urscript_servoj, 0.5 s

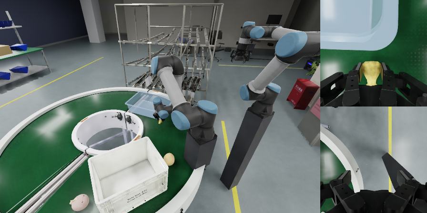R joints -204 -117 116 -90 -89 19, 329 -297 603, 2 0 -100, -68 -73 -2, 85. L joints -184 -28 120 -193 -101 42, 517 352 55, 19 -21 -96, -74 -68 0, 33. Camera -535 871 991, 75 -37 -55, -44 -90 0
servoj([-3.5626, -2.0481, 2.0292, -1.5651, -1.5598, 0.3284]) # right
rq_move(0) # right
servoj([-3.2078, -0.4890, 2.0874, -3.3759, -1.7656, 0.7405]) # left
rq_move(155) # left

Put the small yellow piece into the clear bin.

servoj([-3.1859, -0.8206, 2.0116, -2.9622, -1.7700, 0.7623]) # left
rq_move(254) # left
